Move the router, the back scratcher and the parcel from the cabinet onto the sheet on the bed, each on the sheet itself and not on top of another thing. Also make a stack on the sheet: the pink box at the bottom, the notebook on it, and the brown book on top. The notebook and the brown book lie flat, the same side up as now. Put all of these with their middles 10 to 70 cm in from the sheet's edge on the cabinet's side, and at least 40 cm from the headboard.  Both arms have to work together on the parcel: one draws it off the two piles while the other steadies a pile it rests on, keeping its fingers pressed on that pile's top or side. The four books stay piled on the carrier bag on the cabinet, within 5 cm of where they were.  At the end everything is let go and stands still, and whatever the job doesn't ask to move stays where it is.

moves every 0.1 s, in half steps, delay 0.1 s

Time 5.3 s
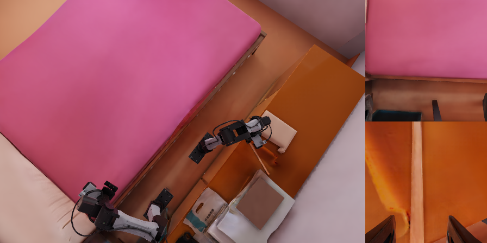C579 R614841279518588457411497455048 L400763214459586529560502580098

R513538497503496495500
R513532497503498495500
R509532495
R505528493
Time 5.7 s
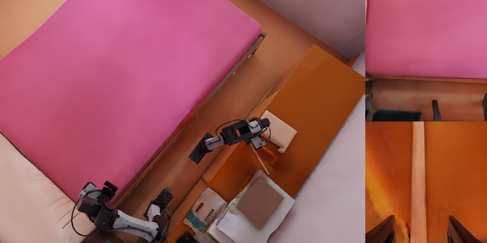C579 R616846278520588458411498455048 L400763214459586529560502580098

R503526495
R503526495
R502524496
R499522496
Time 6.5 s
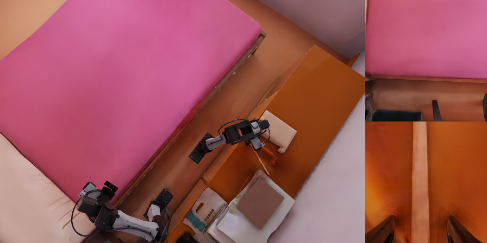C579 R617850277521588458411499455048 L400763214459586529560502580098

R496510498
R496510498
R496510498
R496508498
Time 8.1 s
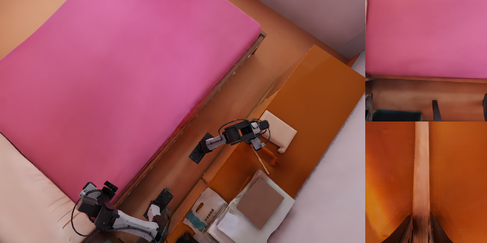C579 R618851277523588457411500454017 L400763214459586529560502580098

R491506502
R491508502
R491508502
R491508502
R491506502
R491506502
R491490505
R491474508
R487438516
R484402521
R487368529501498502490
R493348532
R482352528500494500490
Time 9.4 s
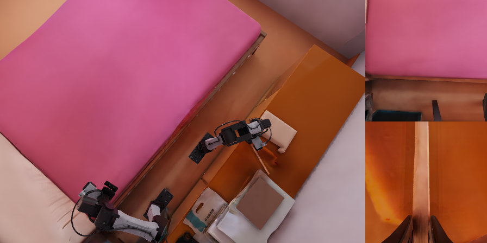C579 R616840278520589458411498454017 L400763214459586529560502580098

R465362521497494505490
R463388512495494507490
R466410510497496505490
R475438505
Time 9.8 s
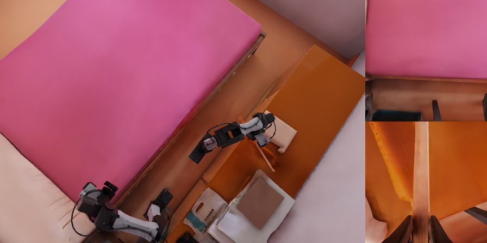C579 R614824282520589459413497451017 L400763214459586529560502580098

R484454503
R492462506
R499462508501498492490
R503462510502498490490
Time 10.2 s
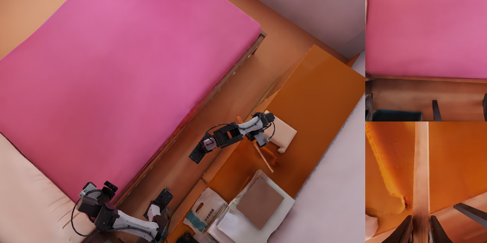C579 R611821281516589458414492450017 L400763214459586529560502580098

R505466509502500490490
R507478505501500494490
R503492500
hold
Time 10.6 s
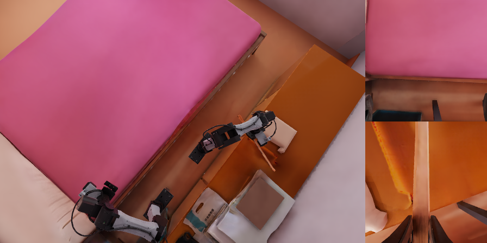C579 R611817282520589459413497450017 L400763214459586529560502580098

hold
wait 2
R505504506499496498490
R511508530500486500490
R521518563503470503490
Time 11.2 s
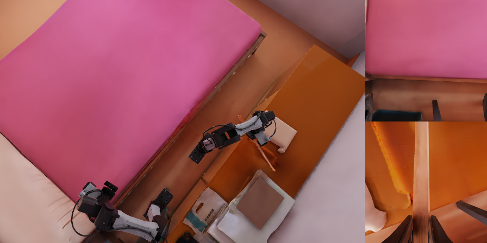C579 R611817283520589459414496449017 L400763214459586529560502580098

R531528607505450506490
R537542648508432509490
R529556689510416512490
R514564724511400514490
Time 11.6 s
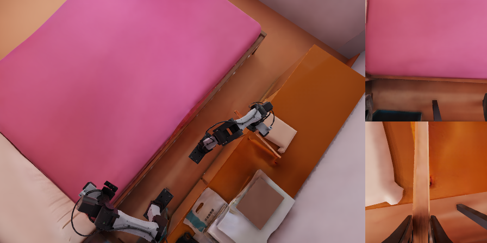C579 R615820303528590467434493425017 L400763214459586529560502580098

R488572753513388513490
R458580776513376513490
R466558694513410510490
R441562702512404508490
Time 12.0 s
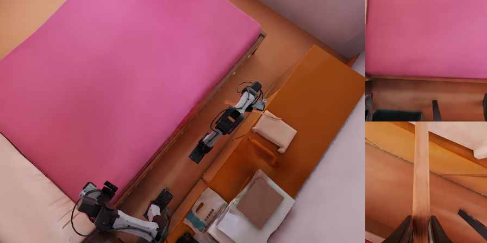C579 R608831343535593489487493401017 L400763214459586529560502580098

R406570720512392508490
R357588760514372507490
R373572701511398507490
R344574685512396505490
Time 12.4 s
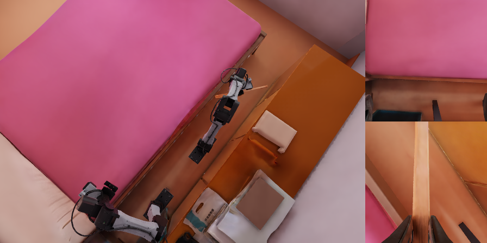C579 R593840371533594507534495406017 L400763214459586529560502580098

R327570677515392503490
R284584691520378502490
R323568641515404503490
R301568617515402503490
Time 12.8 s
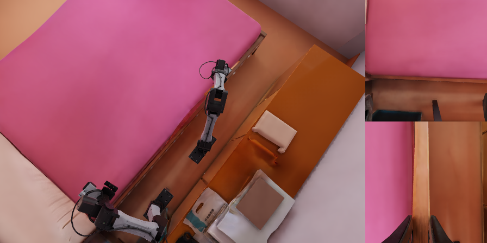C579 R558853399520594527583498444017 L400763214459586529560502580098

R301564602517404502490
R292568599523402502490
R277572578521402501490
R289566549518410503490
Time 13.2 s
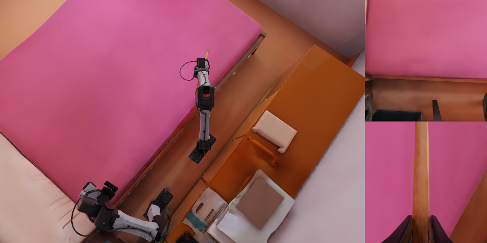C579 R533861410509593536598498480017 L400763214459586529560502580098

R339548537518430503490
R403528533518452506490
R459514532515474506490
R489508527511486507490
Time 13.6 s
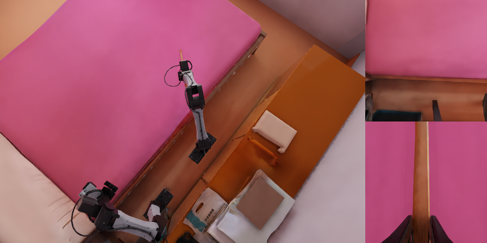C579 R505868412495591540599498517017 L400763214459586529560502580098

R496508524509492508490
R497512518506494508490
R497516515506494508490
R500516516506496508490
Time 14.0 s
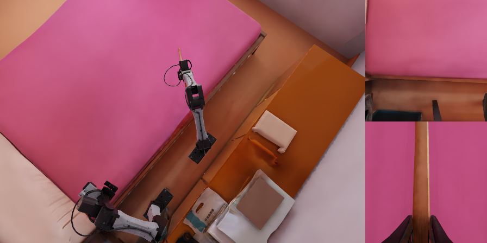C579 R505868414494591542598498518017 L400763214459586529560502580098

R500514513505496506490
R500508510504498505490
R498500507
R497496505
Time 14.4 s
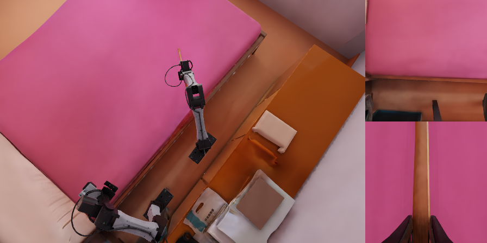C579 R505870415492590543598500520017 L400763214459586529560502580098

R497496503
hold
R500508500
R500518500
R499536498
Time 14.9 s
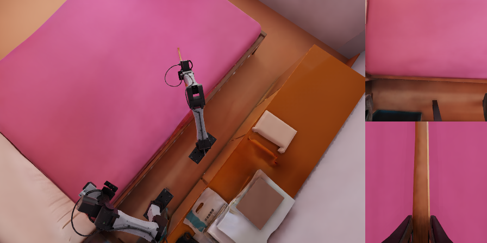C579 R505870416491589544598500520017 L400763214459586529561502580098

R500548497
R501550494
R500542497
R498528501
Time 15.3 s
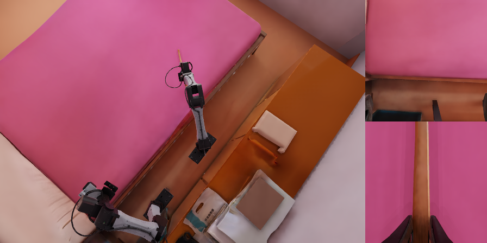C579 R505877415491590543598500520017 L400763214459586529561502580098

R498520504
R499514506
R500514503
R500518500
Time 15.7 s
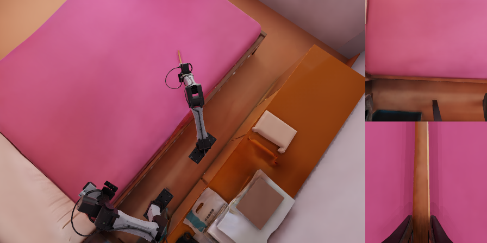C579 R505880415491589544598500520017 L400763214459586529560502580098

R499518498
R500518497
R502520493
R501518492
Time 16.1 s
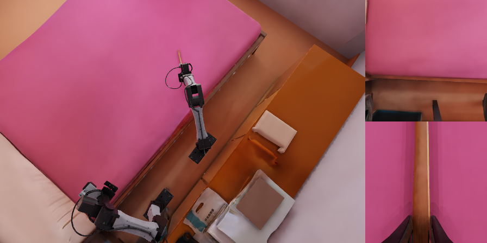C579 R505881417491589546598500520017 L400763214459586529560502580098

R501516489
R501514489
R501514486
R503514487
R503514487
R503514487
R503512487
R503512487
R503512487
R503512487
R503510487
R501510489
R502508490
R502508490
R502508490
R501508492
R501508492
R501508492
R501506492
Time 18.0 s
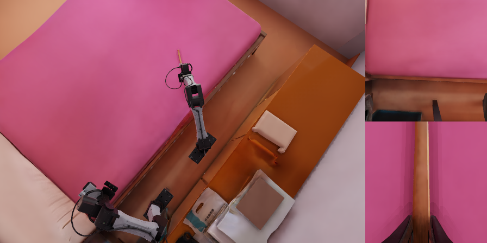C579 R505882417490588546598500520017 L400763214459586529561502580098

R501506492
R502506493
R502506493
R502506493
R502506493
R502506493
R502506493
R499504493
R501504494
R501504494
R502506493497500500528 L501504514503504500500
R501504494497500500528 L503508529506506498500
R499504493497500500523 L508516553512512495500
R495502494 L514522577516516494500
R495502494 L515522581519516495500
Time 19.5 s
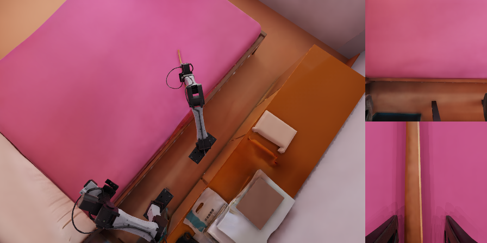C579 R507882417491588546598500518044 L401765219462586533565500576098

R495492494 L519520586522516492500
R495482494 L520518587522516492500
R495472494 L524518589524518491500
R495452494 L533520590522518489500
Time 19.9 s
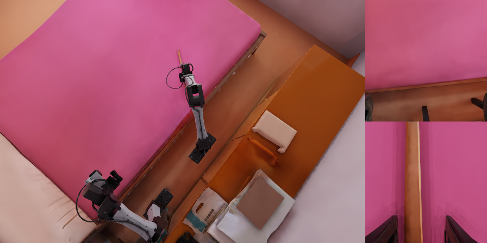C579 R507882416491589545598500518044 L405769232469585543573492568098

R496430498 L537522589524518488500
R495410509 L538522588523518487500
R508396525508504501500 L543522584523518487500
R518382544517510502500 L547518583521518485500
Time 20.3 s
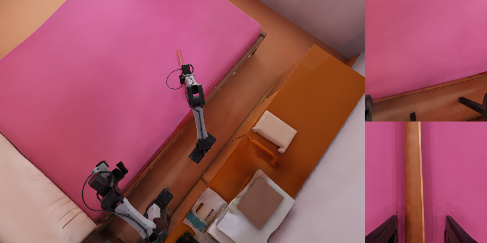C579 R508882409493593535598501518044 L411773242477582552578484560098

R530368561524514504500 L553520580520518486500
R520370574531512503500 L534510557517512489500
R515376584537510504500 L516504536511506491500
R537384586535518502500 L525506536511508491500
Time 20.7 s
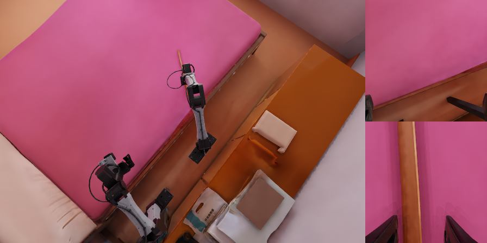C579 R511879405495596528599501515044 L418776252487579560583475550098

R560390585535526502500 L545516551513514487500
R554392585535524502500 L541516544511512488500
R540390589538518502500 L527508530508508491500
R540386589537520501500 L528506534510508490500
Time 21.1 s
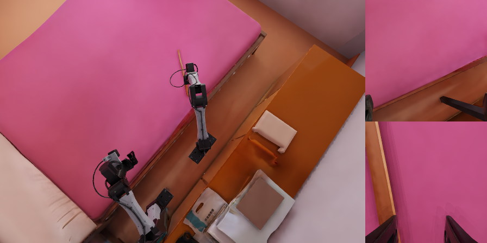C579 R518879405498596526600500507044 L423778257493578563584471545098

R530386590537516501500 L523506528508506491500
R517386590540512501500 L519508523506504492500
R508384597543508501500 L509504514503502495500
R507384600543506501500 L505502512
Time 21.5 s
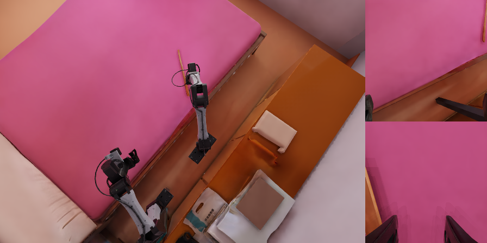C579 R520880404500597524600499502044 L425778259496576565585468543098

R506384599543506501500 L505504509
R507384600544506503500 L505502509
R505390594541504503500 L505502506
R532408577534514500500 L529510520504508492500
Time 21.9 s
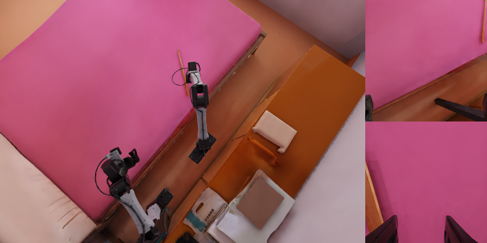C579 R521874407501596529600499501044 L426778260497576565584467542098

R558438551523524499500 L554518534505514488500
R579474520509530498500 L568524542509520485500
R591496500499534498500 L573524541510520484500
R590500490496534498500 L573520538510520484500
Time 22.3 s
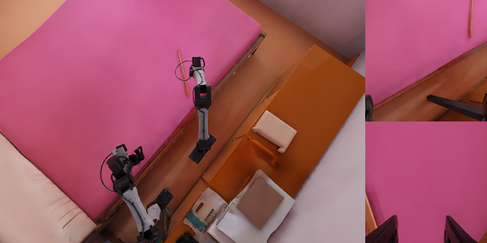C579 R530863416505592539599499489044 L434782265507574567586461534098

R582498487494534499500 L575516537510520484500
R581496482494534499500 L578514534510520484500
R580492481494534499500 L578516529510520484500
R580490481496532498500 L578516526507520484500
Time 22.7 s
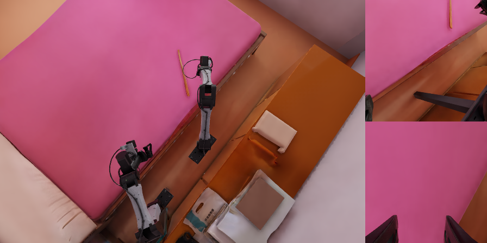C579 R545863414513593535596498471044 L447786270521571567585453522098

R582486477496534498500 L579514520507520484500
R582482477496534498500 L582512518507520484500
R579478476497534497500 L583516512507520484500
R579476474497534497500 L583514507506520482500
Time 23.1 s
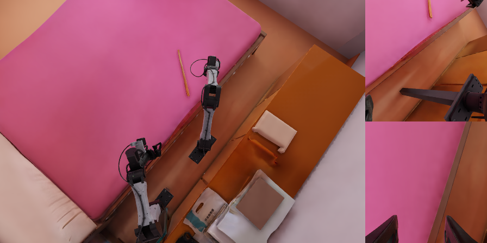C579 R561861409520594529588496452044 L463790272537567565583445510098

R578478469496534495500 L583512504506520482500
R577478468496534495500 L581510501506520482500
R577478465496534495500 L583510497506522482500
R576478460496534495500 L583510491503522482500
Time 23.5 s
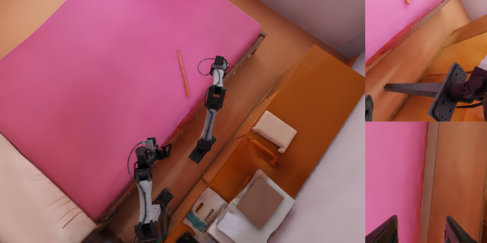C579 R572858405525594524579494439044 L475794272549563561579438501098

R575478459496534495500 L582510489503522482500
R574476457496534495500 L581510482502522483500
R574476455496534495500 L580512478500522482500
R571476454496534495500 L578512475500522482500
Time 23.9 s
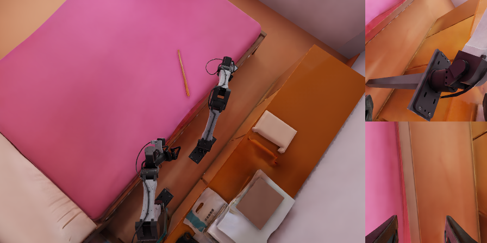C579 R586855398531594516565492424044 L490797268563558552572431491098

R571476451496534495500 L577510470499522483500
R569474448496534495500 L576510466499524483500
R568476447496534495500 L574510465499524483500
R567474442495534494500 L572512459497524484500
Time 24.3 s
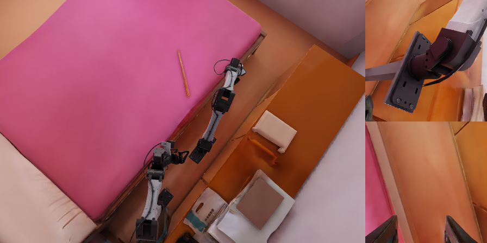C579 R597852392534593510552490415044 L502800263572554543565425484098

R564474442495534494500 L571512454496524483500
R558476444495532494500 L564508455497522484500
R541482458496524495500 L544502469498516488500
R532484463495520497500 L535500474500514490500
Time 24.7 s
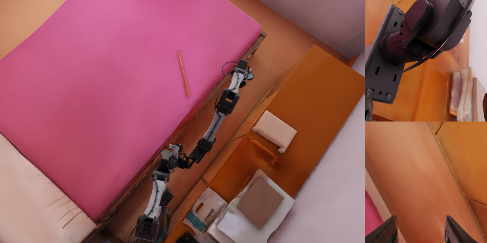C579 R608848382538593502535488407044 L514803254582549530556420479098

R525486467495516497500 L529498476500512490500
R524486470496514495500 L527504473498512491500
R521490469495514497500 L524504475496510493500
R520492473495512497500 L520500481499508493500
